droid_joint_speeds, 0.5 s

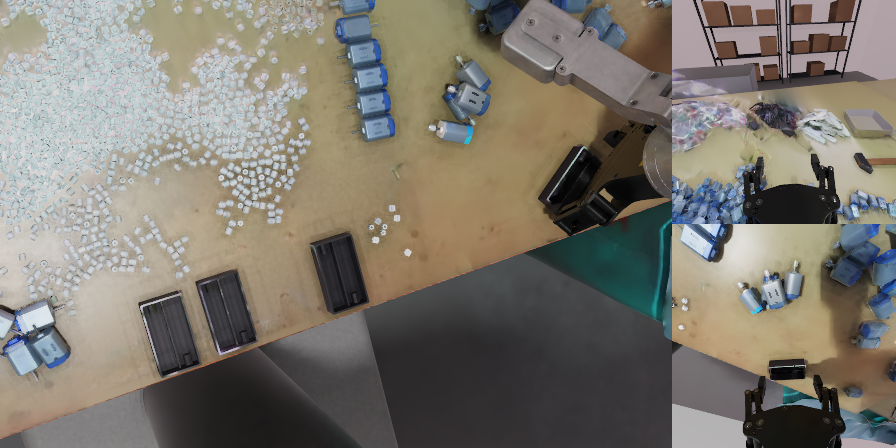R joints 101 71 -133 -127 127 61 -47, 203 -308 47, -15 -11 -98, 55 -83 1, 69. L joints -11 16 -1 -116 -18 52 0, 570 232 254, 96 -13 -26, -14 -99 -1, 70. Camera 346 94 694, -16 -26 -95, -27 -91 30

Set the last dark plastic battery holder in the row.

[-0.18, -0.05, 0.01, 0.07, -0.29, -0.06, 0.19, 0.28, 0.00, 0.00, 0.00, 0.00, 0.00, 0.00, 0.00, 0.00]
